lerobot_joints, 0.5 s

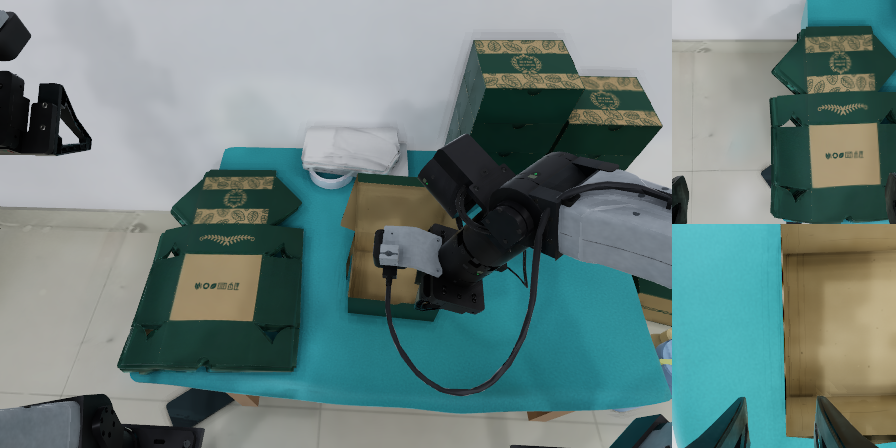R joints 39 87 60 -51 -14 -45, 208 -87 109, 0 33 -95, 100 -8 -2, 35. L joints 13 77 98 -84 7 10, 274 350 319, 46 -2 -89, 0 -100 3, 98. Camera -22 6 623, 55 5 -83, 5 -100 -3
{"right_j1.pos": 39.1, "right_j2.pos": 86.6, "right_j3.pos": 60.1, "right_j4.pos": -51.0, "right_j5.pos": -14.5, "right_j6.pos": -44.7, "right_grip.pos": 35, "left_j1.pos": 12.7, "left_j2.pos": 76.9, "left_j3.pos": 98.2, "left_j4.pos": -84.5, "left_j5.pos": 7.1, "left_j6.pos": 10.4, "left_grip.pos": 100}

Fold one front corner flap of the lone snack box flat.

{"right_j1.pos": 43.2, "right_j2.pos": 93.8, "right_j3.pos": 60.2, "right_j4.pos": -47.8, "right_j5.pos": -9.2, "right_j6.pos": -42.2, "right_grip.pos": 28, "left_j1.pos": 12.7, "left_j2.pos": 76.9, "left_j3.pos": 98.2, "left_j4.pos": -84.5, "left_j5.pos": 7.1, "left_j6.pos": 10.4, "left_grip.pos": 100}
